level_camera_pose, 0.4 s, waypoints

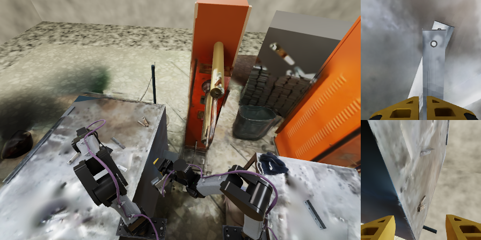R -100 757 351, -80 32 50, -31 -94 11, 40. L -364 775 377, -2 99 14, 45 -11 89, 2. Camera 852, 1 76 65, 100 -2 0
R475689338420532550469406511040 L409694344498599514545489589002

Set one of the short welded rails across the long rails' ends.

R505694338448552568467414540040 L390695327485597517569498573000
